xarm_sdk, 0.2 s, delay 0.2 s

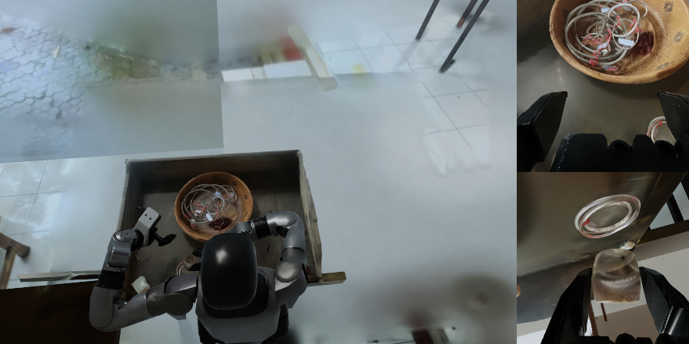R 129 151 72, -14 78 -61, -97 2 25, 42. L 222 235 142, 52 -48 -71, -67 -75 1, 80. Camera -174 -37 1068, 54 -4 -84, -5 -100 1
right.set_servo_cartesian([129.1, 150.8, 71.7, 157.9, 48.6, -108.0])
right.set_gripper_position(441)
left.set_servo_cartesian([222.1, 235.1, 142.4, 178.9, -45.0, -40.9])
left.set_gripper_position(837)

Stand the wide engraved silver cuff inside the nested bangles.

right.set_servo_cartesian([118.2, 165.8, 56.0, 178.8, 42.0, -82.4])
right.set_gripper_position(330)
left.set_servo_cartesian([222.0, 235.1, 142.2, 178.9, -45.0, -41.0])
left.set_gripper_position(850)
